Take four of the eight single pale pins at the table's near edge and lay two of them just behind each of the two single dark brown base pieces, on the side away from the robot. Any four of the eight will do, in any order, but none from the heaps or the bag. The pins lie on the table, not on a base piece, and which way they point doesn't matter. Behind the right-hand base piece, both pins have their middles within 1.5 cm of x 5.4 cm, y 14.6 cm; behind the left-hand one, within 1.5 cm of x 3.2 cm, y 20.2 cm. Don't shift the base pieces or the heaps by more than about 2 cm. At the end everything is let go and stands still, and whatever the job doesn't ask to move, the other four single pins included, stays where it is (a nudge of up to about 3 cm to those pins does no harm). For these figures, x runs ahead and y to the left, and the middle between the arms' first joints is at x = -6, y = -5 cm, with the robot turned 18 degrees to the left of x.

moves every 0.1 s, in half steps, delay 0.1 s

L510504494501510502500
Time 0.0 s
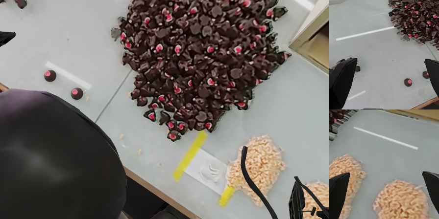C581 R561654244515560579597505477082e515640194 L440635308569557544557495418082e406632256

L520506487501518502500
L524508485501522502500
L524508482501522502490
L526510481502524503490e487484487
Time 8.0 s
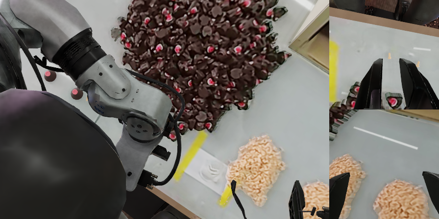C581 R561654244515560579597505477082e515640194 L489669259488596476409498540019e458615298

L504494500
L504496500
hold
hold
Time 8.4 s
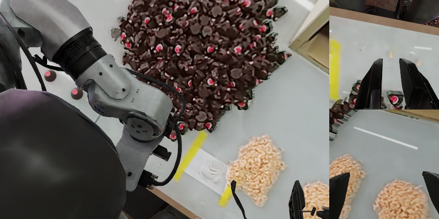C581 R561654244515560579597505477082e515640194 L489668259488597477409499541019e459615299

hold
L500502500
L500506500
L498508501
L496510500
L494512502
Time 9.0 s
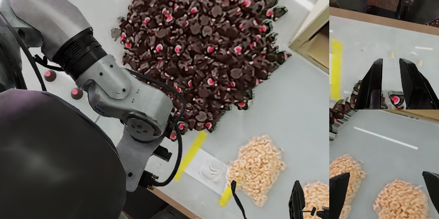C581 R561654244515560579597505477082e515640194 L490669259489596476409500541019e459614299

L494510502e503492501
L495512503e504490502
L494512502
L493512500
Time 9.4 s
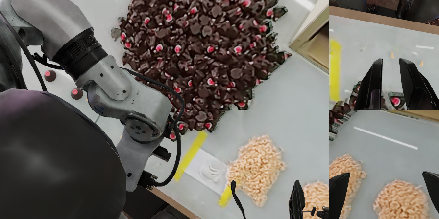C581 R561654244515560579597505477082e515640194 L490670259490597477409500541019e459614299

L494512502
L496512500
L496510500
L496510500
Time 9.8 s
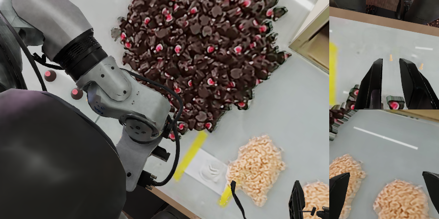C581 R561654244515560579597505477082e515640194 L489671259489597476409500541019e459614299

L496512500
L497512502
L498512501
L498512501
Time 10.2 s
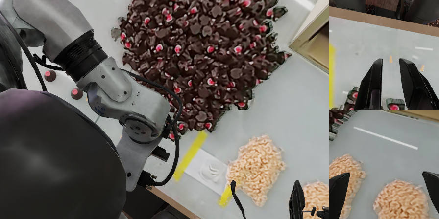C581 R561654244515560579597505477082e515640194 L489672259489597476409500541019e459614298

L496514500
L496514500
L500500500
L500500500500500500500
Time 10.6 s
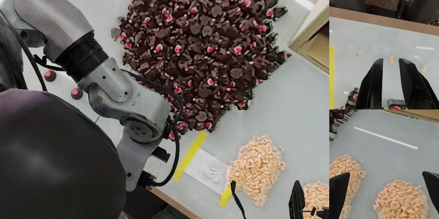C581 R561654244515560579597505477082e515640194 L489673259489597476409500542018e459615298

L498498501
hold
hold
hold
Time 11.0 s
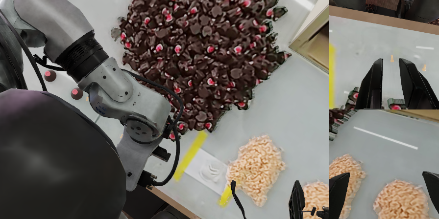C581 R561654244515560579597505477082e515640194 L489673259489597477409500542018e459615298

hold
L500500500500500500494
L500502500500500500494
L500502500500500500483
L500502500500500500486
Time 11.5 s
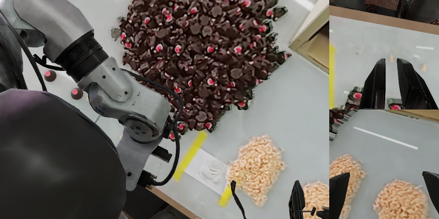C581 R561654244515560579597505477082e515640194 L489673259490597477409500541008e459615298

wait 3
L500494500
L499488498
L500476500
L500464500
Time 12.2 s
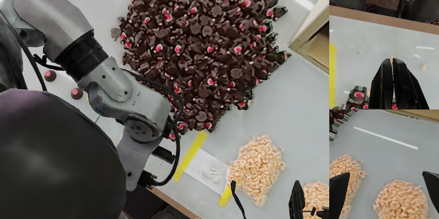C581 R561654244515560579597505477082e515640194 L489672259490597477409500541003e459614298

L500472500
L499484498
L499496498
hold
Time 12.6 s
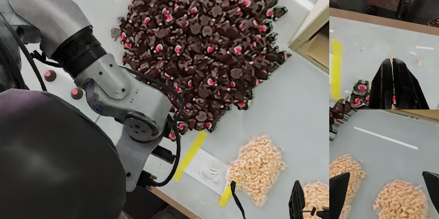C581 R561654244515560579597505477082e515640194 L489668259490597476409501541003e459612299

hold
L494492509
L486488519
L482486523500504500498
L480488520500506500498
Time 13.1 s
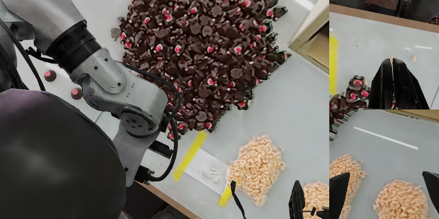C581 R561654244515560579597505477082e515640194 L488667262490597477409500540003e457611300

L480490520500506500498
L478494521
L479496523
L479498523498504501498
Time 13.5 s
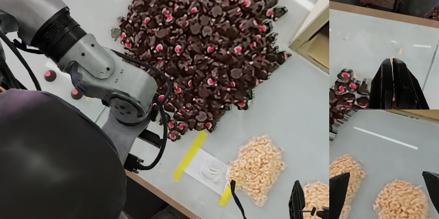C581 R561654244515560579597505477082e515640194 L484666266489597477409500542003e451609301

L477498524
L477500524
L482500521
L481502519500504500498
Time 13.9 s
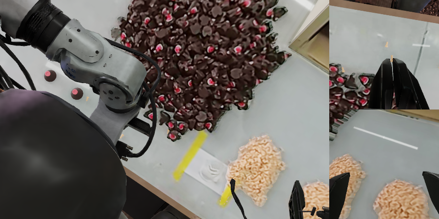C581 R561654244515560579597505477082e515640194 L481665270489597476410500543003e446607302

L479504523
L476504525
L476504525
L476504525
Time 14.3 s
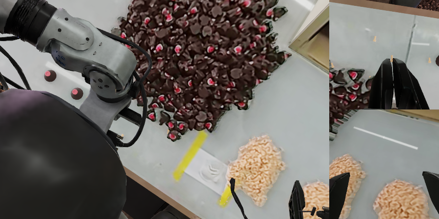C581 R561654244515560579597505477082e515640194 L478664274489597477410501544003e441605302

L474506526499502503498
L476506525
L476506525
L476506525499502503498
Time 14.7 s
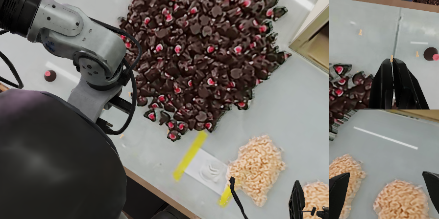C581 R561654244515560579597505477082e515640194 L474665278489597477411500545003e437603301

L473506524
L473506524
L474506523498502501498
L478506521
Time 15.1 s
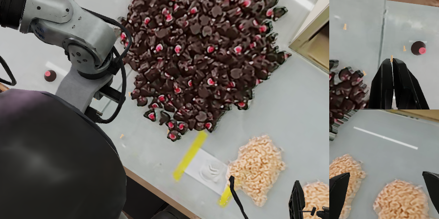C581 R561654244515560579597505477082e515640194 L470665283488597477411500546003e433602301

L480506520
L482506513
L486510511
L486514509499500503498
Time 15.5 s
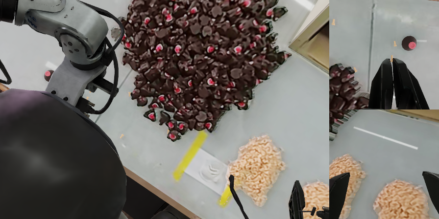C581 R561654244515560579597505477082e515640194 L468665285489597477412501548003e431602300

L485516510
L486516509
L488514507499500503498
L488514507
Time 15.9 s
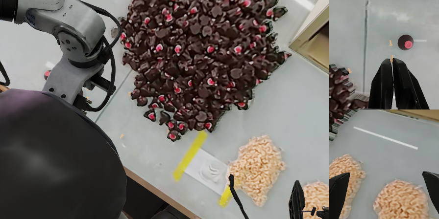C581 R561654244515560579597505477082e515640194 L467667287489597477412501548003e431602300

L490512506
L490512506
L490512504
L490512504
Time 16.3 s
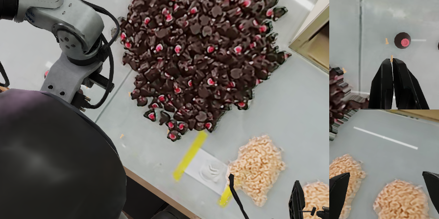C581 R561654244515560579597505477082e515640194 L466668288488597478412501548003e431602300

L490510504499502503498
L492508503
L491510501
L493512500
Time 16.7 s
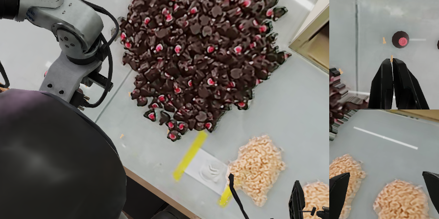C581 R561654244515560579597505477082e515640194 L466669289488597478413501549003e431603300

L493512500
L493512500
L491512501
L491514501
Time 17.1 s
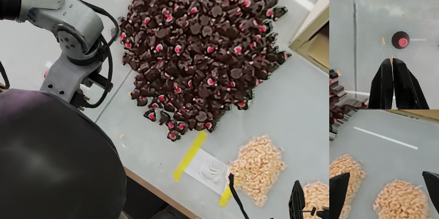C581 R561654244515560579597505477082e515640194 L465671289488597478413501549003e431603300

L494512502
L493510500
L493506500
L493504500
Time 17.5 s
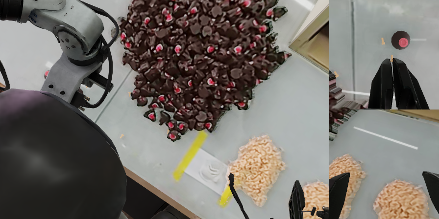C581 R561654244515560579597505477082e515640194 L465672289488597478413501550003e431604300

L493504500
L493504500
L494504499
L497502499499498503517
L498502501498500501517
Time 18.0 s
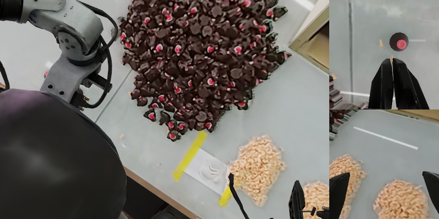C581 R561654244515560579597505477082e515640194 L465672289487597477413500549004e431604300

L500500500500500500512
hold
hold
hold
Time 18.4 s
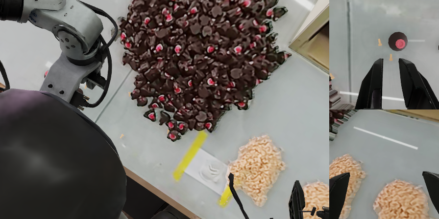C581 R561654244515560579597505477082e515640194 L464672289487597478413500549018e431604300

hold
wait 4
L502480499
L504462495
L512462485
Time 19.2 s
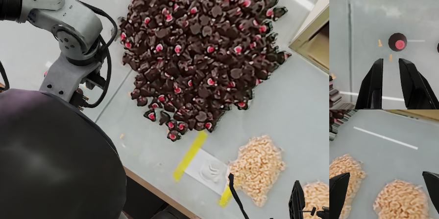C581 R561654244515560579597505477082e515640194 L464671289487597478413499549018e431604300

L518476477
L521486473
L523488473
L523486473
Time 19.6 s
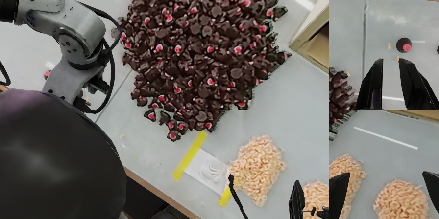C581 R561654244515560579597505477082e515640194 L467667285487596477413499549018e431602300

L519490481
L518494479
L521496477
L523498473
